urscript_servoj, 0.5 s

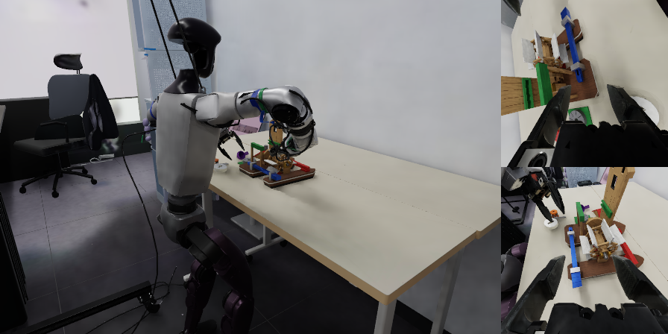R joints -86 -86 116 -11 72 -23 35, 265 -98 122, 22 85 -48, 97 -25 0, 67. L joints -6 70 -14 -36 1 1 -51, 216 98 79, 28 -64 -72, -78 28 -55, 52. Camera -405 -848 424, 55 76 -33, 81 -59 0
servoj([-1.5015, -1.4930, 2.0194, -0.1848, 1.2558, -0.4024, 0.6179]) # right
rq_move(47) # right
servoj([-0.1030, 1.2250, -0.2425, -0.6316, 0.0177, 0.0184, -0.8948]) # left
rq_move(93) # left

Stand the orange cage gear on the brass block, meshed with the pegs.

servoj([-1.2385, -1.3828, 1.9315, -0.0424, 1.4528, -0.8163, 0.6842]) # right
rq_move(42) # right
servoj([-0.2922, 1.4044, -0.2562, -0.4827, 0.0639, -0.1894, -1.1389]) # left
rq_move(96) # left
